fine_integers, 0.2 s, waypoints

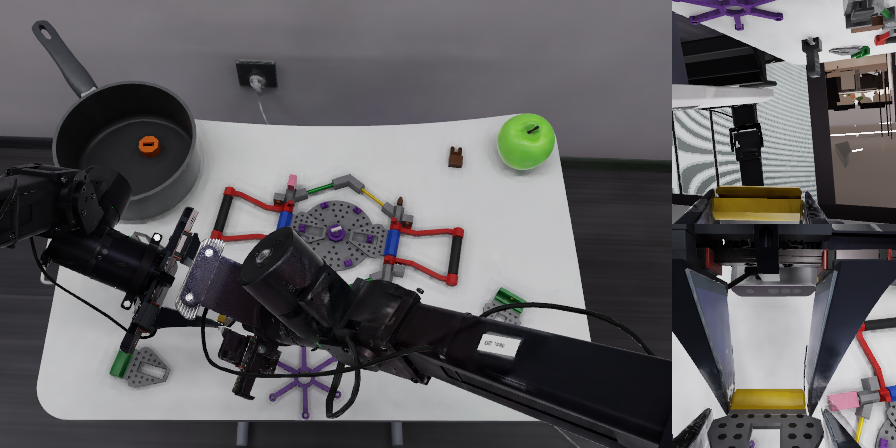R 236 83 159, 29 58 -76, 94 -33 11, 51. L 245 102 138, -28 -88 -38, 94 -34 10, 40. Camera 19 -13 841, 42 -2 -91, 0 -100 2
23566,8270,15861,-21581,-15889,-8904,5143,24483,10245,13842,17967,11721,-11142,3996

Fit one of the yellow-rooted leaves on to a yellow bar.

23576,8285,15771,-21581,-15889,-8904,1024,24493,10231,13877,17968,11718,-11147,5528
